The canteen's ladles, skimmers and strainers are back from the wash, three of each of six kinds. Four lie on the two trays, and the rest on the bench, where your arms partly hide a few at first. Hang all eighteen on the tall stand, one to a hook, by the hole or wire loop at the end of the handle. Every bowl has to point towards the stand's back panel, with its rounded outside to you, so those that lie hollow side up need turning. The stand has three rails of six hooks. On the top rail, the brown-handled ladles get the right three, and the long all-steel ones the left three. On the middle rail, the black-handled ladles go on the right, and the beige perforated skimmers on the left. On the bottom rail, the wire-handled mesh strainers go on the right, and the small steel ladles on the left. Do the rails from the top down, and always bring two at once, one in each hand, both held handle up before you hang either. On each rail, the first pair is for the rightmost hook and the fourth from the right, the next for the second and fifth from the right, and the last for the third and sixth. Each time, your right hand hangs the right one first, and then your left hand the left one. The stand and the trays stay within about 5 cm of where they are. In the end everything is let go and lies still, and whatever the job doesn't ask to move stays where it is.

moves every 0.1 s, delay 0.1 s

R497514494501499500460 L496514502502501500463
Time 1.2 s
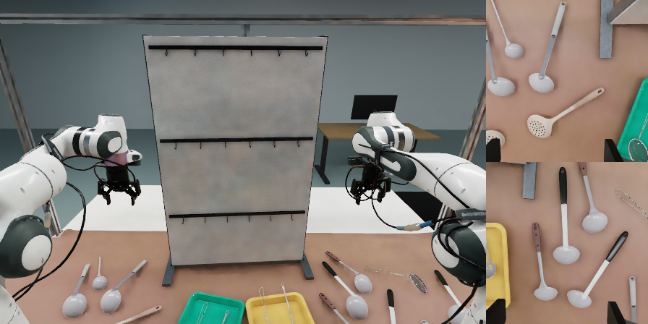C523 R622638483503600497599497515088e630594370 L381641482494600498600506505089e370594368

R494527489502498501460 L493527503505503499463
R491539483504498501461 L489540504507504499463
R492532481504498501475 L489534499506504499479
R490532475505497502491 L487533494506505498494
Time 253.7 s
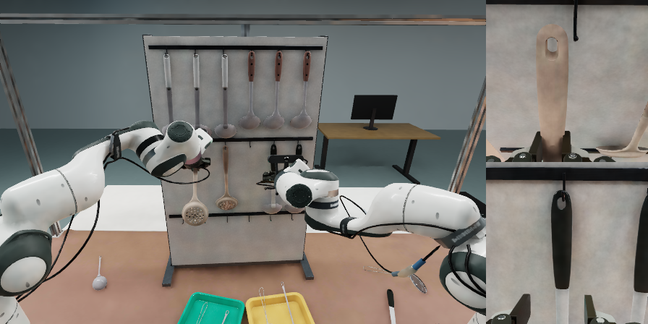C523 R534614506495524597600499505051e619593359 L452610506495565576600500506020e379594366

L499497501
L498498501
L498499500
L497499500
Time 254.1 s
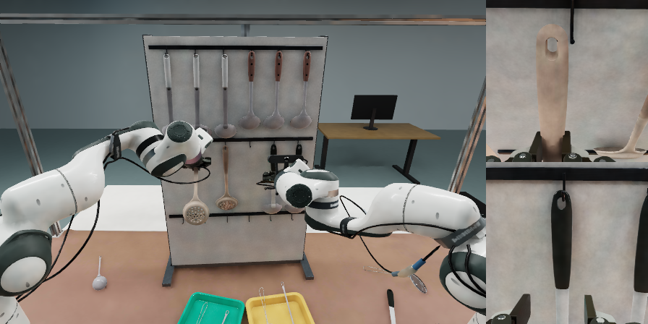C523 R534614506495524597600499505051e619593359 L452610506496565576600499506020e379594366

L498499500
hold
hold
hold
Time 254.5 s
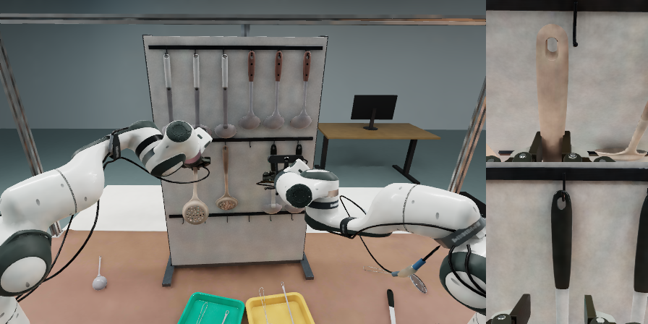C523 R534614506495524597600499505051e619593359 L451609506496564576600500506020e379594366

hold
L500500500506499501490
L500500502512499501490
L499500503517499502490
L498500502520498502490
L497500500521498502490
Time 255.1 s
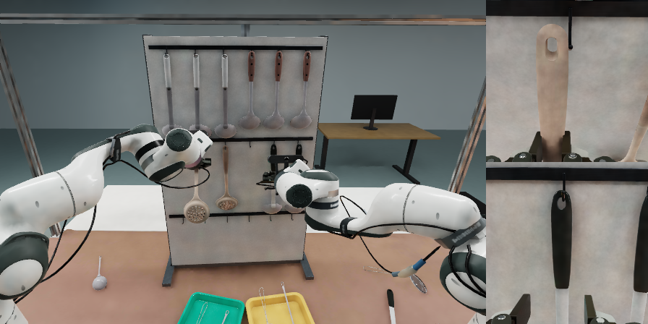C523 R534614506495524597600499505051e619593359 L452609508496555584600500505020e378594363

L497498499522498501490
L497497498516498501490
L497497498510498500490
L497494499506498500490
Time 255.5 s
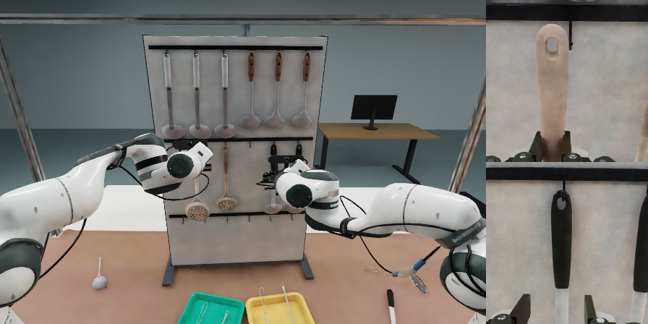C523 R534614506495524597600499505051e619593359 L452611507495541591600500506020e377593359

L498491502505499500490
L499491503504499500490
L500492503504499500490
L501494502503499499490
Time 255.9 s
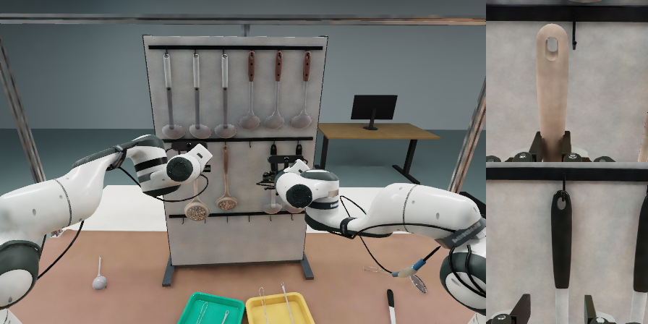C523 R534614506495524597600499505051e619593359 L451610507494539592600500506020e377593358

L501495502
L501497501
L501498501
L501498501
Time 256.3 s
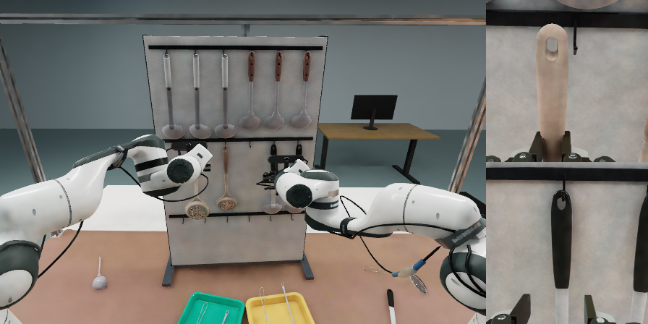C523 R534614506495524597600499505051e619593359 L451609507494538592600499507020e377593358

L501498501
hold
hold
hold
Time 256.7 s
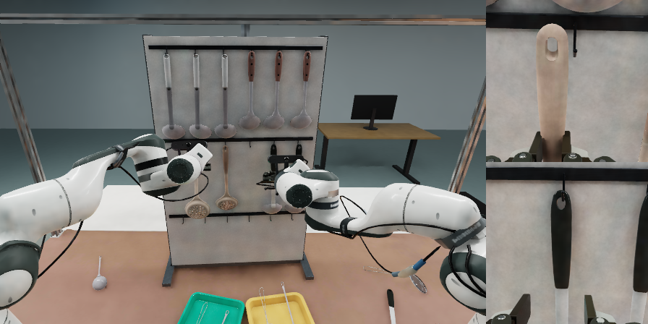C523 R534614506495524597600499505051e619593359 L451609507494537593600499507020e377593358

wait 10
L504503504
L508504506500501500490
L511505509
L512505511
L512505511
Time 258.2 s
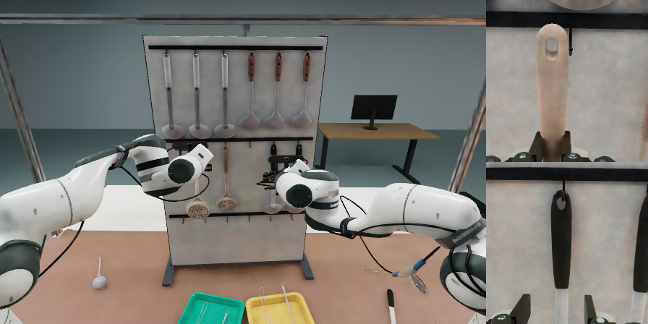C523 R534614506495524597600499505051e619593359 L453610508495537593600500506020e378593359

L509505512
L507504512501500500490
L504504512
L503504512
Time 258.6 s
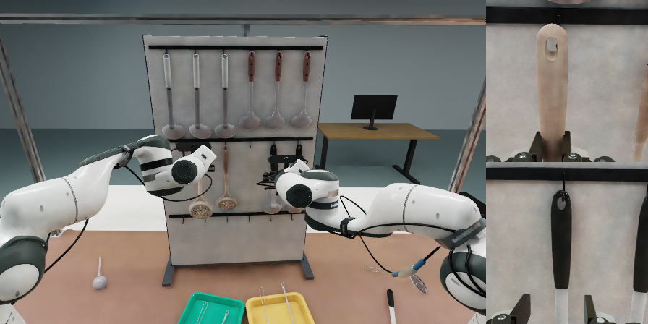C523 R534614506495524597600499505051e619593359 L455611510495537593600500505020e378593362

L502503509
L502501507
L503500505
L503499504
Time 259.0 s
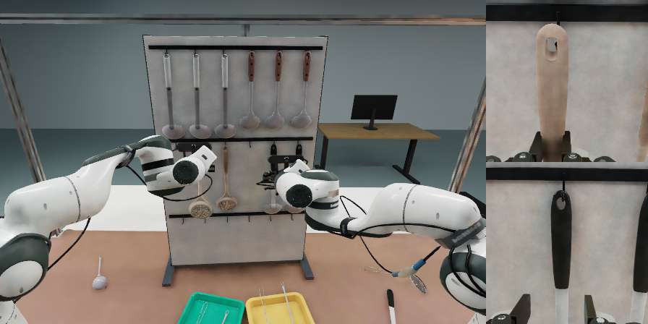C523 R534614506495524597600499505051e619593359 L455612512495537593600500506020e379594364

L503500503
L503500503
L503501503
L502501502
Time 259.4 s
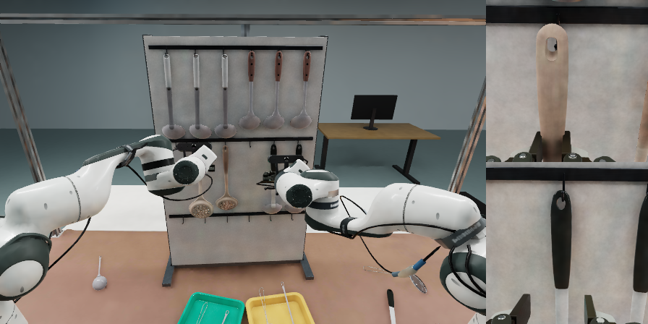C523 R534614506495524597600499505051e619593359 L455612512495537593600500505020e379594364

L502501502
hold
hold
hold
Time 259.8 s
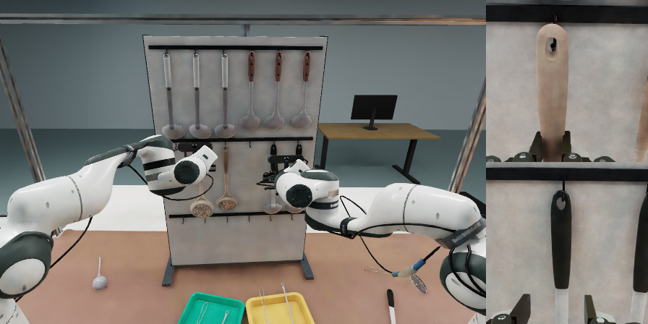C523 R534614506495524597600499505051e619593359 L456612513495537593600499505020e379594365

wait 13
L498501501
L498501503
L498503505
L498504507
L498506509
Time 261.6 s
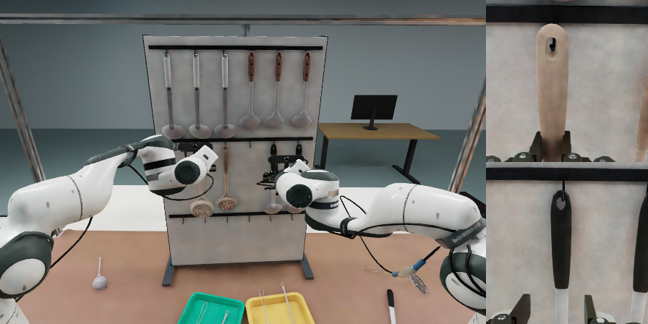C523 R534614506495524597600499505051e619593359 L456612513495536593600500506020e379594365

L498507511
L499508513
L499507514
L500506514
